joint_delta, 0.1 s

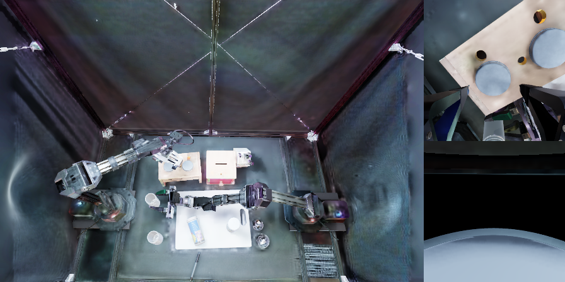R joints -3 58 -23 0 -35 0, 31 281 63, 4 100 -4, -100 4 0, 48. L joints 34 -5 18 0 76 -30, 182 202 169, 1 -1 -100, -45 -90 0, 63. Camera -229 18 1237, 45 -2 -89, 1 -100 2

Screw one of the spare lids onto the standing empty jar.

R500494504508506495455 L500515526499472500500
